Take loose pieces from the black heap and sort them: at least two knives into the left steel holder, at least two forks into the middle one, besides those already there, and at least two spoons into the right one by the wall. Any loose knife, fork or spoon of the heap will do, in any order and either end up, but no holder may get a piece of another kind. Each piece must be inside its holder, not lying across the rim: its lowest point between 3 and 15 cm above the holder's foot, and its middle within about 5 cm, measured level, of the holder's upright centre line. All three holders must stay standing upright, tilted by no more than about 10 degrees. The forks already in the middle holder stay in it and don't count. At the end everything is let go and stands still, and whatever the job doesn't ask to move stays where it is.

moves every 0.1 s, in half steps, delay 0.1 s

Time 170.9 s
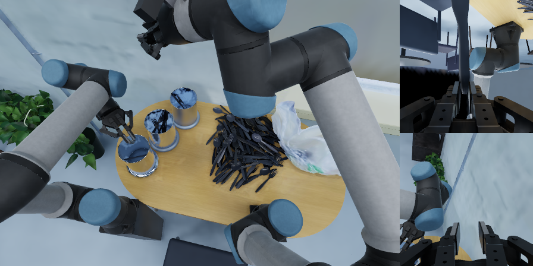C561 R468578357436556553537463585024 L439667333562535430575499566010

hold
hold
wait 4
L499520506
L495568515
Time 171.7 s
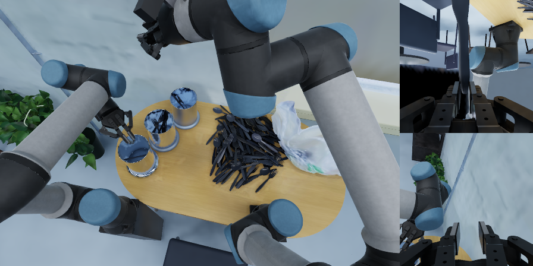C561 R468578357436556553537463585024 L439667333563534430574500567010

L492626521
L487660518
L487652506
L488608500
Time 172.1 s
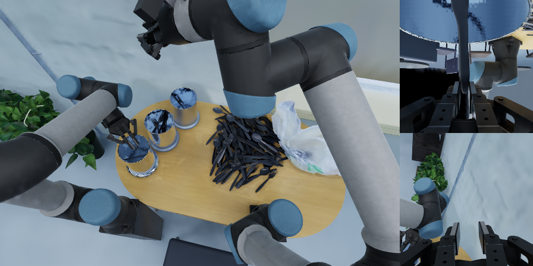C561 R468578357436556553537463585024 L438685336563534430575500567010

L494552497
L498514500
hold
hold
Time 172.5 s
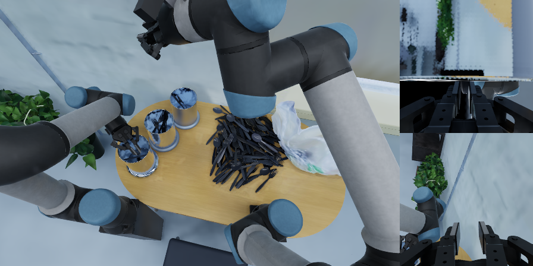C561 R468578357436556553537463585024 L436699336563534430575500567010

hold
L500496502500500500520
L500494502500500500520
L492472511500500500520
L484452519500500498511
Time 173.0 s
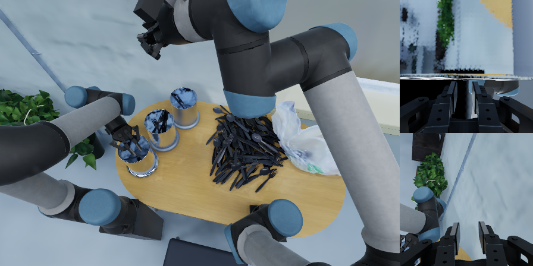C561 R468578357436556553537463585024 L436698336562534430575501567025

L474428530
L471422533
L466412539
L466410540
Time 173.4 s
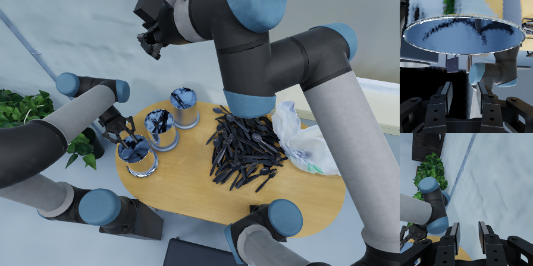C561 R468578357436556553537463585024 L432687341563533429575501567030

L476440528
L490474512
hold
hold
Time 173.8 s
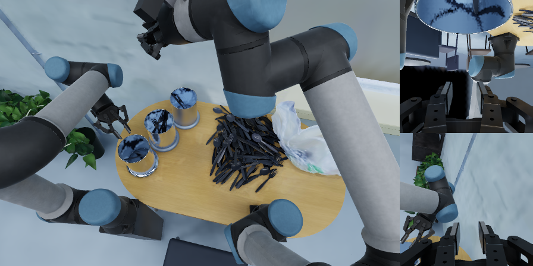C561 R468578357436556553537463585024 L428677345563534430575500567030

hold
hold
hold
hold
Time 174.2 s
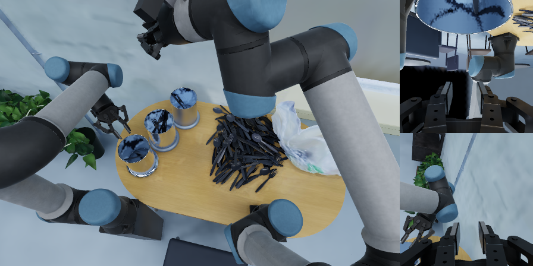C561 R468578357436556553537463585024 L428677345563534430575500567030

hold
hold
hold
hold
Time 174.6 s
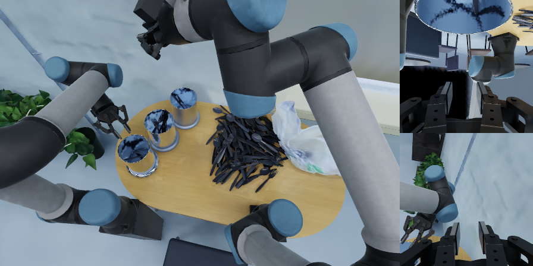C561 R468578357436556553537463585024 L428677345563534430575500567030

hold
hold
hold
hold
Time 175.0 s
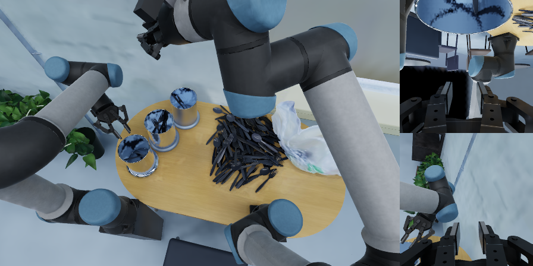C561 R468578357436556553537463585024 L428677345563534430575500567030

done
